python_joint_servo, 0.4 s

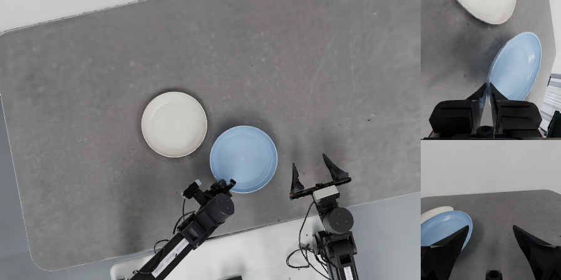R joints -3 1 3 -11 -9 4, 243 -295 134, 97 7 -23, 6 -99 -9, 86. L joints -61 98 57 -11 -12 -90, 241 -50 59, 47 -40 -79, 40 -70 59, 4. Camera 284 -30 1311, 7 -1 -100, -23 -97 0
right.servo_j([-0.058, 0.025, 0.047, -0.188, -0.160, 0.075])
right.gripper.move(0.086)
left.servo_j([-1.068, 1.718, 0.989, -0.188, -0.218, -1.564])
left.gripper.move(0.004)

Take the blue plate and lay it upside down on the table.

right.servo_j([0.055, 0.322, 0.262, -0.151, -0.165, -0.091])
right.gripper.move(0.068)
left.servo_j([-1.048, 1.615, 0.874, 0.019, -0.375, -1.278])
left.gripper.move(0.000)
